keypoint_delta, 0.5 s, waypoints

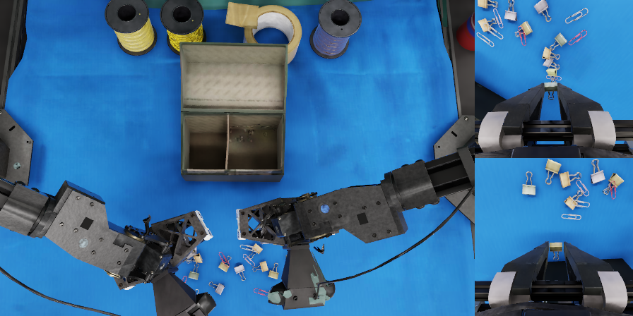R 80 721 53, -12 99 2, -99 -12 -6, 15. L -84 713 11, 18 98 2, -84 17 -52, 15. Camera 781, 2 97 23, 100 -2 0

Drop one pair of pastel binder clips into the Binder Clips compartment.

R512459539453495499483493506 L516468563563487502542481501
